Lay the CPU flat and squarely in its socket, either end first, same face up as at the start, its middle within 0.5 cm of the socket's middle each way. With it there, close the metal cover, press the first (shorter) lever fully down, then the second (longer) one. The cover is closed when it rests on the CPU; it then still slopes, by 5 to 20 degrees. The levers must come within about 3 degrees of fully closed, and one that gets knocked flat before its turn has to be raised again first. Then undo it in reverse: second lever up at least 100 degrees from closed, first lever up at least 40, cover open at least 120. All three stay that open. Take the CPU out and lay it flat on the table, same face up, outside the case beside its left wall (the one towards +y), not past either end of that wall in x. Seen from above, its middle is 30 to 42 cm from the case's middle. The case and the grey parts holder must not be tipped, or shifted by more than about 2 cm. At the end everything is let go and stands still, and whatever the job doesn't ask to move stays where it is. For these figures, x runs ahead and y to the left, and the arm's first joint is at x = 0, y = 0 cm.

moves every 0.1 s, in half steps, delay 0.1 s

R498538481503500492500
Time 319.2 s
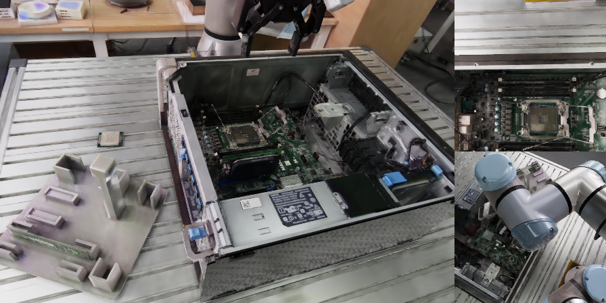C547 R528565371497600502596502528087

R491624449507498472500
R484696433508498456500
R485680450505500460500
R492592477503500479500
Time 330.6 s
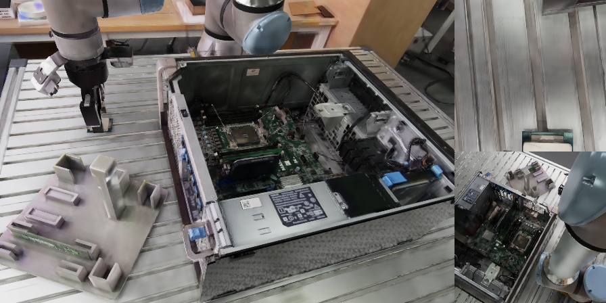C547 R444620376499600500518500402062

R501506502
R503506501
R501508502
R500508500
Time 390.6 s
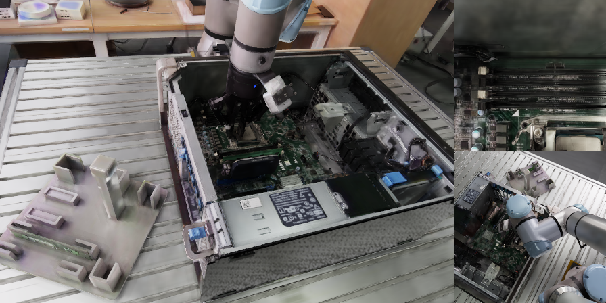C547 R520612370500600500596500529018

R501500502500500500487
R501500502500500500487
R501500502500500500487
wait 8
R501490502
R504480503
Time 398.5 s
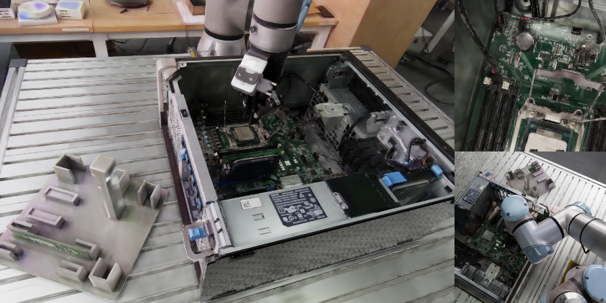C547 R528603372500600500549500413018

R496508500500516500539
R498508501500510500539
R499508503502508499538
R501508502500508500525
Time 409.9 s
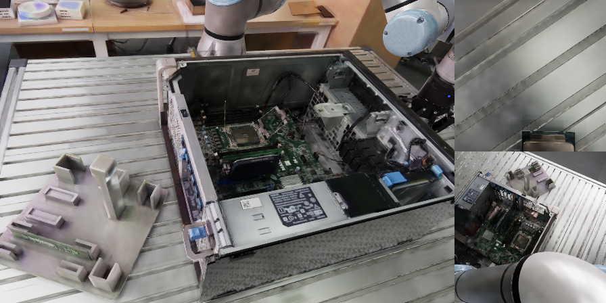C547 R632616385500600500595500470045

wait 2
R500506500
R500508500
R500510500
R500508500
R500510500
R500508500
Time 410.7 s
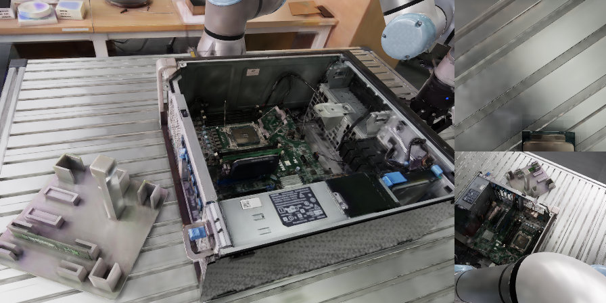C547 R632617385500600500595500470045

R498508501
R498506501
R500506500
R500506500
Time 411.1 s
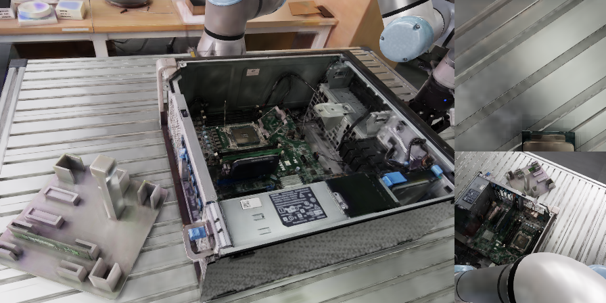C547 R632619385500600500595500470045

R500506500
R500506500
R500506500
R500508500
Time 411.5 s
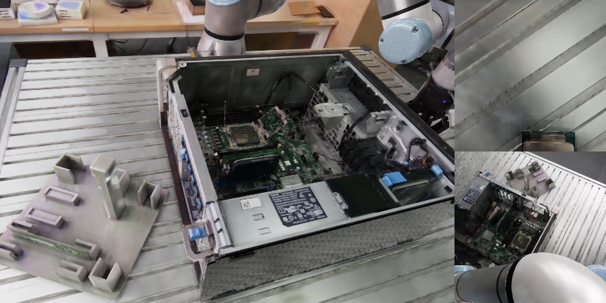C547 R632619385500600500595500470045

R500506500
R500506500
R500504500
hold
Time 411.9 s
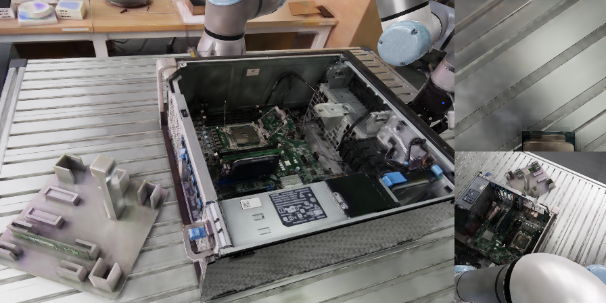C547 R632620385500600500595500470045

hold
hold
hold
R500500500500500500514
R500500500500500500514
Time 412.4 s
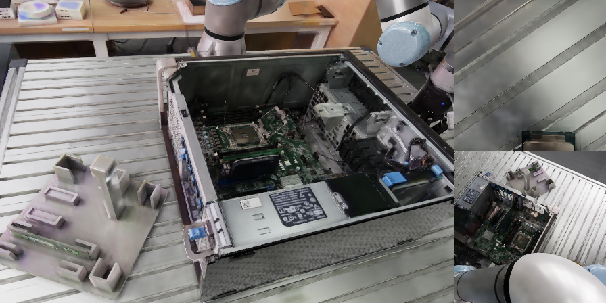C547 R632621385500600500595500470045

R500500500500500500514
R500500500500500500508
hold
hold
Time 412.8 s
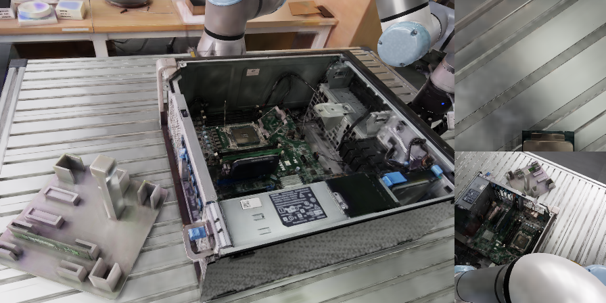C547 R632621385500600500595500470059

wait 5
R500488500
R500476500
R500474500
R501484497
R501494497
R501496497
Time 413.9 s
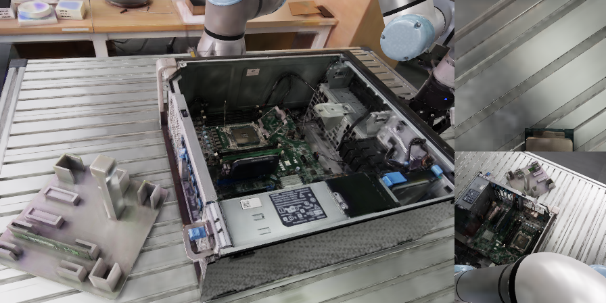C547 R632618385500600500595500470059

R501496497
R502496499
hold
R499470489
R495406467
R488346450
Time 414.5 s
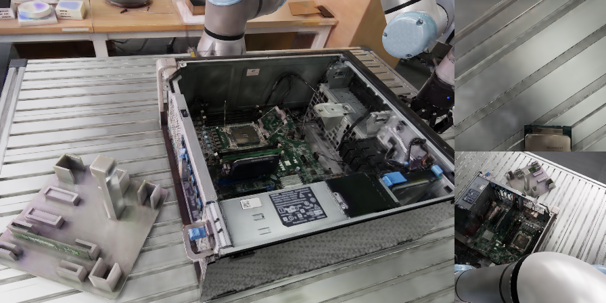C547 R631612383500600500595500470059

R485354458
R489422481
R496480495
hold
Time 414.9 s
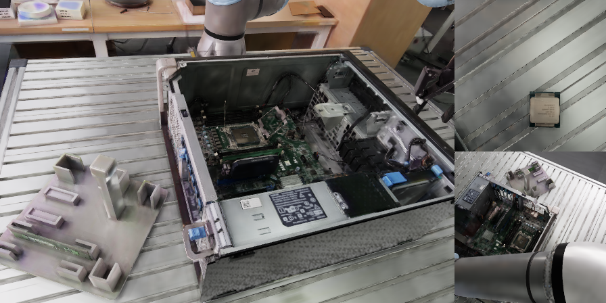C547 R629593378500600500595500470059

hold
hold
hold
hold
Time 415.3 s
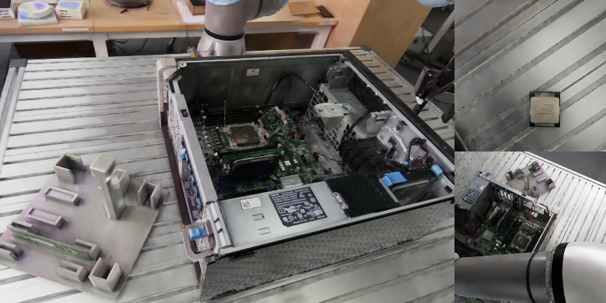C547 R629593378500600500595500470059

hold
hold
hold
hold
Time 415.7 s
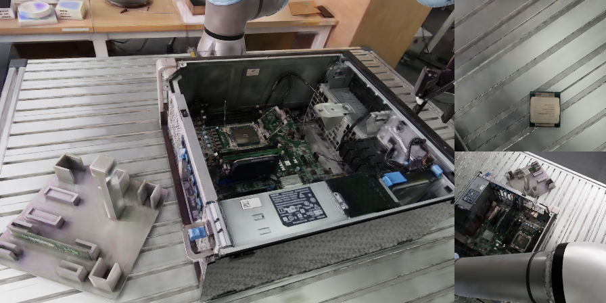C547 R629593378500600500595500470059

hold
hold
hold
hold
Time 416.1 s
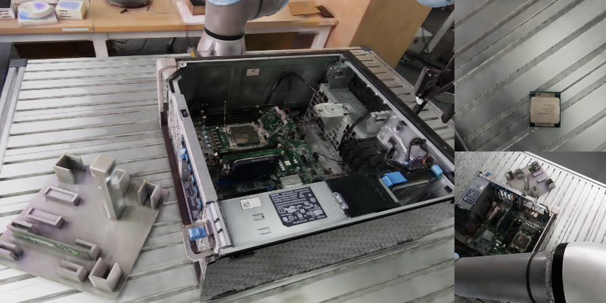C547 R629593378500600500595500470059

done
